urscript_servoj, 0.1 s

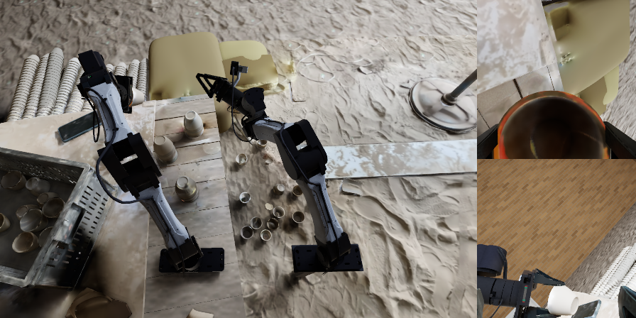R joints 28 138 94 68 -31 62, 521 163 251, 46 82 35, 70 -9 -71, 93. L joints 27 125 124 -56 13 -61, 503 428 191, 58 5 -82, 81 -11 57, 68. Camera -115 50 892, 47 1 -88, -1 -100 -2
servoj([0.4834, 2.4171, 1.6434, 1.1864, -0.5352, 1.0793]) # right
rq_move(13) # right
servoj([0.4781, 2.1796, 2.1692, -0.9804, 0.2297, -1.0677]) # left
rq_move(78) # left

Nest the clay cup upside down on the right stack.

rq_move(11) # right
servoj([0.4432, 2.1928, 2.2297, -1.0091, 0.4089, -1.1323]) # left
rq_move(83) # left
